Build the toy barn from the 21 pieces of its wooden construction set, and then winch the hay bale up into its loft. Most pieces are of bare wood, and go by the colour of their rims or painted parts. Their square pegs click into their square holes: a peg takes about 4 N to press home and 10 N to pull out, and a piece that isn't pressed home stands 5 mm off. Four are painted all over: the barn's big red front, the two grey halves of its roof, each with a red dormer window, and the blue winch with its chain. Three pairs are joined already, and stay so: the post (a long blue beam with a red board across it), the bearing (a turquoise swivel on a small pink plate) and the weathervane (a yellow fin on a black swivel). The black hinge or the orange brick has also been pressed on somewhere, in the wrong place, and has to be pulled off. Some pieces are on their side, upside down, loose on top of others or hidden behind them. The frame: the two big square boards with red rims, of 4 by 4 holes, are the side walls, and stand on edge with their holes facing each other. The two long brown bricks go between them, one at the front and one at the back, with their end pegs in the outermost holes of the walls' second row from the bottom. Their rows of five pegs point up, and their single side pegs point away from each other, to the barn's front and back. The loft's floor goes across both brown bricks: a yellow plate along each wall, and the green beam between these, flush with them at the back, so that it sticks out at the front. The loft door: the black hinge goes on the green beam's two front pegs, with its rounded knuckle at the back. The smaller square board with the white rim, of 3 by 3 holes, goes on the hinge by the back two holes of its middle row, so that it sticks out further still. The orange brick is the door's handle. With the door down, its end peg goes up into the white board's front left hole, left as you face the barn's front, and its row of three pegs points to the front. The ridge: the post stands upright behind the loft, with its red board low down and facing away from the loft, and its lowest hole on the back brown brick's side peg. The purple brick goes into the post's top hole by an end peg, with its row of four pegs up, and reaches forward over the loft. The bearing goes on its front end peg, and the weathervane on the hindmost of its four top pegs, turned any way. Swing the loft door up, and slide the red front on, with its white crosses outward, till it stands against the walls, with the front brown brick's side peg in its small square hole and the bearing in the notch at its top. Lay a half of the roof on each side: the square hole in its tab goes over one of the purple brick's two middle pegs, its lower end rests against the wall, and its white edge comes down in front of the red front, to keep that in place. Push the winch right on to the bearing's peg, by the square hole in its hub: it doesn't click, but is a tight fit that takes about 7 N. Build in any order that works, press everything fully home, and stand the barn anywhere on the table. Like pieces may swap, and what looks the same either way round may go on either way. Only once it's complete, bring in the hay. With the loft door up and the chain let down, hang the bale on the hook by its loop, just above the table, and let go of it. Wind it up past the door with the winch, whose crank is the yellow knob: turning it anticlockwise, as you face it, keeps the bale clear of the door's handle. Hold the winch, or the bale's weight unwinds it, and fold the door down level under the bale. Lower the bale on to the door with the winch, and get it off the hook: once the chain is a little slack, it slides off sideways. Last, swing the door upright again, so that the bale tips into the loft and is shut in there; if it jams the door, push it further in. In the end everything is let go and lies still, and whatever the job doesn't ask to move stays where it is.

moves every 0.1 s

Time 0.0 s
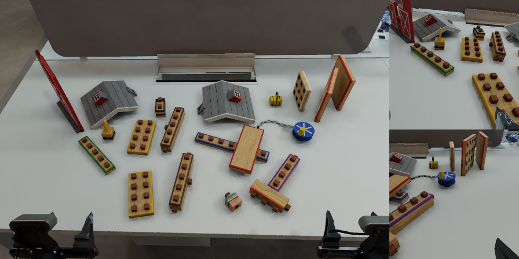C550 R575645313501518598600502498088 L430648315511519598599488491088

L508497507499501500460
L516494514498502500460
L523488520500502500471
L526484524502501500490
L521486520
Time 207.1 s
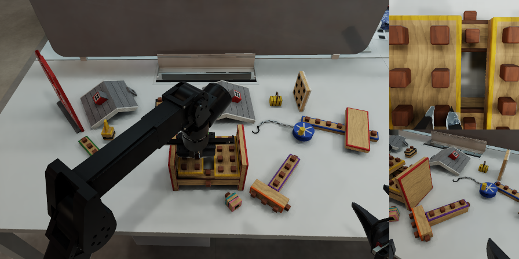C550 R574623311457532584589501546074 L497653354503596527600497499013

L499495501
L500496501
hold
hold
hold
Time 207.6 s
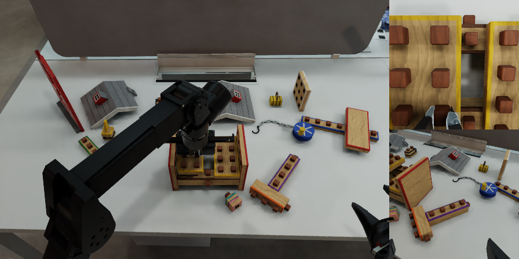C550 R574623311457532584589501546074 L497652355503596528600497499013

hold
L498503499
L496506499499499501490
L496505499
L498502501
hold
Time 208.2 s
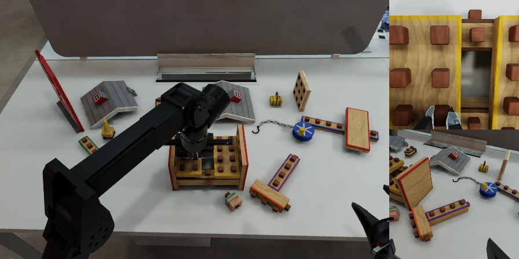C550 R574623311457532584589501546074 L496654354502596527600498499013

hold
hold
L499499502
L499498502501499500490
L499498502
L500498501
L500498501
L500498501
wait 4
L499503499
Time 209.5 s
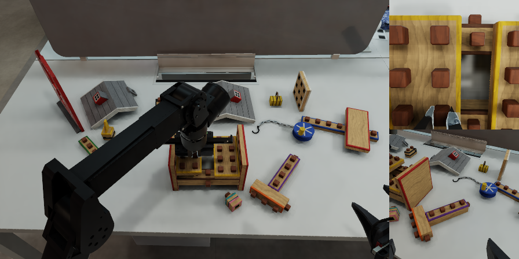C550 R574623311457532584589501546074 L496653355502596528600498500013

L499506499
L500507499
L500506500
L500504500
L499504500
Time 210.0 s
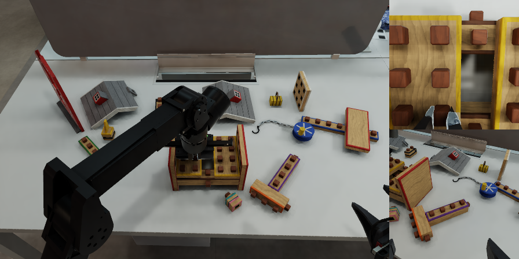C550 R574623311457532584589501546074 L496655354502596528600498500013

L499502500
hold
L500502500
L500502500
L500502500
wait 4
L500501500500500500514
L500501500500500500512
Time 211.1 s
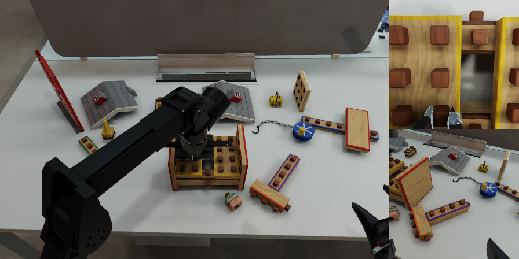C550 R574623311457532584589501546074 L496656354502596529600498500019

L500501500499500500509
hold
hold
L500501498
L500492496
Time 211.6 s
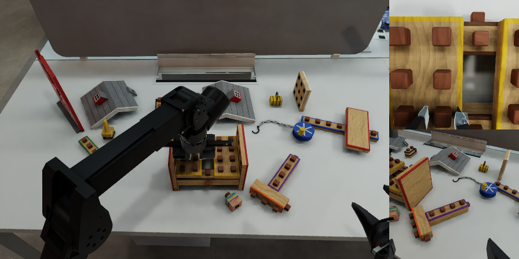C550 R574623311457532584589501546074 L496655354502596528600498500024

L501484494
L501487496
L500495497
L500499498
hold
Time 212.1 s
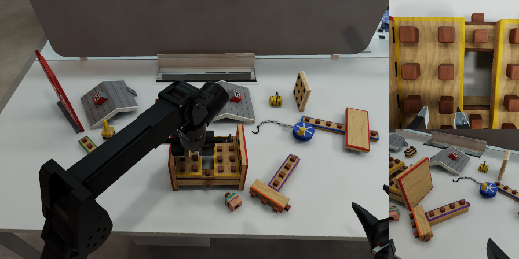C550 R574623311457532584589501546074 L495652354501596528600498501024

hold
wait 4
L500498502501508502476
L498498504501516505476
L497497507502521507490
L496496508503522507500
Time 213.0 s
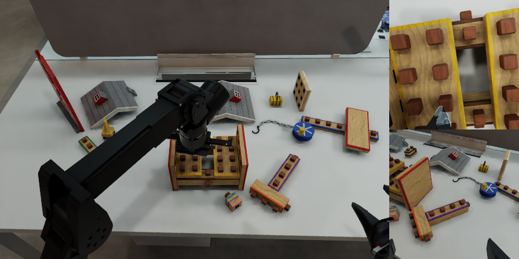C550 R574623311457532584589501546074 L495650354503596528598503482000

L495498508503522508500
L494498509503522509500
L494496509504522509500
L495496509504522508500
L496501508503516506500
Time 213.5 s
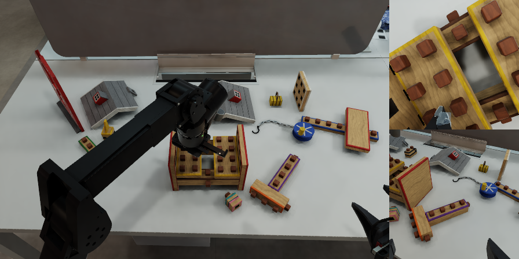C550 R574623311457532584589501546074 L493651356501595530586515451000

L497503507503511504500
L497504506503508503500
L498504506503507502500
L498503507503506502500
L499503507503505502500
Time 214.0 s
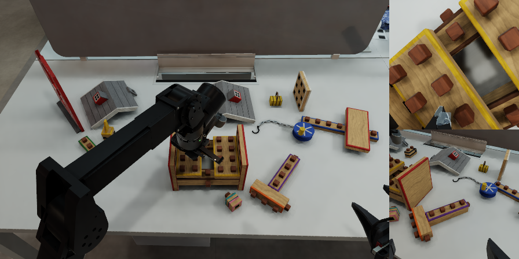C550 R574623311457532584589501546074 L492654357501595531578519441000

L499500505502503501500
L499499504
L499498504
L499498503
L500498503
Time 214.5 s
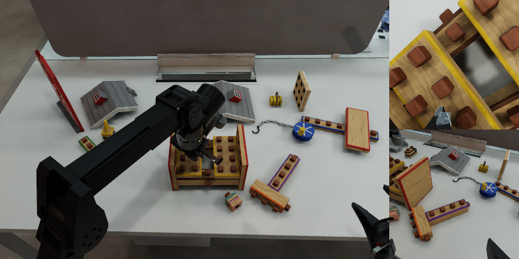C550 R574623311457532584589501546074 L492654357501595532577520439000

L500498503
L499498503
L499498502
L499498501
hold
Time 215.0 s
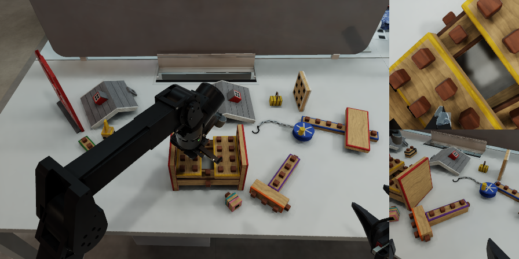C550 R574623311457532584589501546074 L492654358501595533577520440000

hold
hold
L500505501
L500510502
L500515501
L499517499499500501500
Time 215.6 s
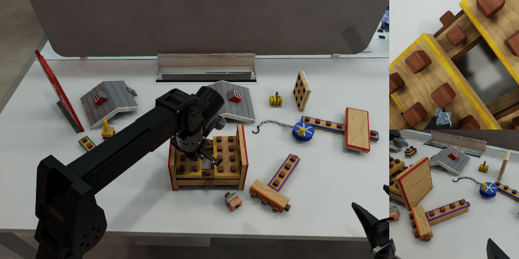C550 R574623311457532584589501546074 L492656358501594533577520440000

L498517496497500502500
L496521493494500503500
L496524491493500503500
L495526489491500504500
L495528487490500504500
